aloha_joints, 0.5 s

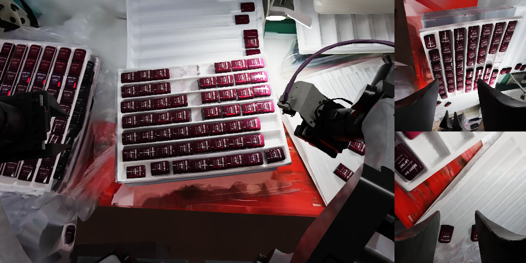R joints -30 94 61 -49 -29 -95, 298 -245 168, 36 35 -86, 88 -43 19, 44. L joints 34 78 80 -78 6 -64, 236 231 314, 26 5 -96, 96 12 27, 49. Camera 42 -24 800, 37 5 -93, 3 -100 -4
[0.598, 1.359, 1.399, -1.358, 0.101, -1.119, 0.56, -0.528, 1.639, 1.063, -0.847, -0.507, -1.658, 0.51]

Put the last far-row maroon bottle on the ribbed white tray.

[0.598, 1.359, 1.399, -1.358, 0.101, -1.119, 0.56, -0.011, 1.748, 1.251, -0.835, -0.470, -1.333, 0.52]
